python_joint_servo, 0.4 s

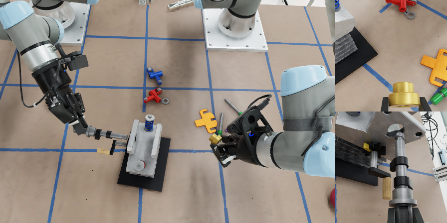R joints 84 -76 137 -197 -57 -87, 558 -157 166, 67 46 -58, 70 -13 70, 20. L joints -85 -122 -78 -97 71 149, 583 207 133, -43 -37 -82, -66 76 0, 34. Camera 866 18 799, -50 6 -87, 2 100 6
right.servo_j([1.465, -1.329, 2.389, -3.440, -1.002, -1.515])
right.gripper.move(0.020)
left.servo_j([-1.477, -2.133, -1.362, -1.701, 1.247, 2.593])
left.gripper.move(0.034)

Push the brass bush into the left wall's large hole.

right.gripper.move(0.008)
left.servo_j([-1.533, -1.993, -1.586, -1.281, 0.986, 1.833])
left.gripper.move(0.022)
